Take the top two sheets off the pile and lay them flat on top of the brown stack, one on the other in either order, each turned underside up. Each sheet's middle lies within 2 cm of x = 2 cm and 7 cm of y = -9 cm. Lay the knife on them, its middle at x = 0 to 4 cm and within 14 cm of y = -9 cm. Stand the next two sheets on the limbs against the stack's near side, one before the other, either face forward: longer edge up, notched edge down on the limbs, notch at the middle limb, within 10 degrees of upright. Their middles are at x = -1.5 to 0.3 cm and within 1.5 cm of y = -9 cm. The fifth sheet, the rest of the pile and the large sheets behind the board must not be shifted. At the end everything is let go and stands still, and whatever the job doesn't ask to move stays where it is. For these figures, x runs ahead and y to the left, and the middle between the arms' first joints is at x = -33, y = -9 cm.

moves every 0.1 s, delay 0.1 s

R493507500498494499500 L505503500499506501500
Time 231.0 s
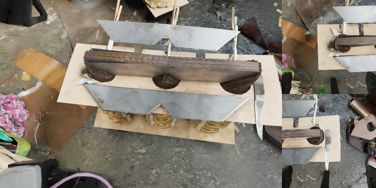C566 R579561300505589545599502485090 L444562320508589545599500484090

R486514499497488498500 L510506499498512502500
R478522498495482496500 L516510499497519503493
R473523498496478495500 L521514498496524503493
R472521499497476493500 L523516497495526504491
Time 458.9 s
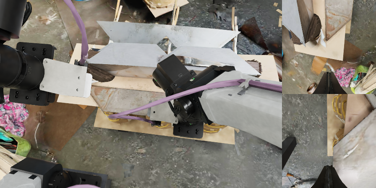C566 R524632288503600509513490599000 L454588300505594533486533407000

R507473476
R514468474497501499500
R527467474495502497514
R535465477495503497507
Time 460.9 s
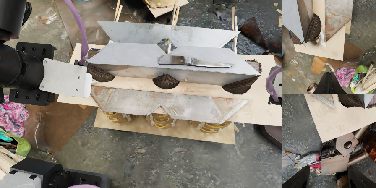C566 R577591284514596523538474589047 L454588300505594533486533407000

R504496490497495506507
R501497492497496506507
R499497493498497506500
R497497494498497506500
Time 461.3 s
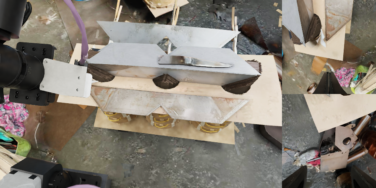C566 R583589283514596522538474589053 L454588300505594533486533407000

R496499493498497506500
R495500493498497506500
R494500494498498506500
R494499494499498506500
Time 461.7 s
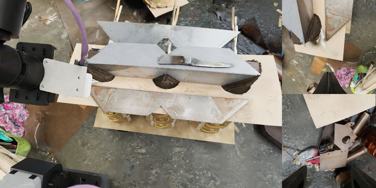C566 R587587282514596523538474589053 L454588300505594533486533407000

R493499495499498506500
R491501494499498506500
R488503495498498506500
R487504495498498506500
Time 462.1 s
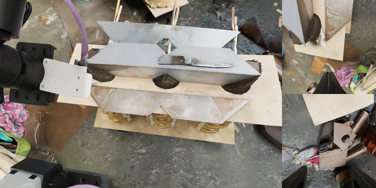C566 R588586282514596523538473588053 L454588300505594533486533407000

R487504495498498506500
R487503495499498506500
R487503495499498506500
R487503495498498506500
R487503495498498506500
R487503495499498506500
R487504495499498506500
R487504495499498506500
R488504495499498506500
R488504495499498506500
R488504495499498506500
R487504495499498506500
R487504496499498506500
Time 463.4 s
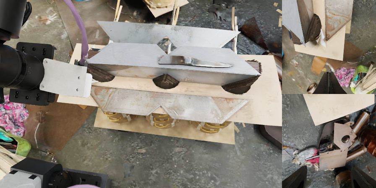C566 R588586282514596523538474589053 L454588300505594533486533407000

R487504496499499505500
R487504495498499506500
R487504495498499506500
R488504495498499505500
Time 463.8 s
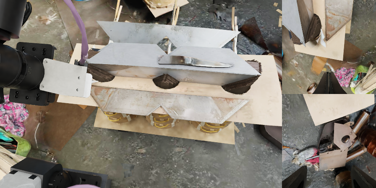C566 R588586282514596523538473589053 L454588300505594533486533407000

R487503495499498505500
R487503495499498505500
R488503495499499505500
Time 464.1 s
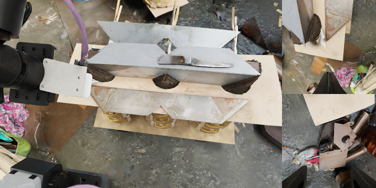C566 R588586282514596523538474589053 L454588300505594533486533407000

done
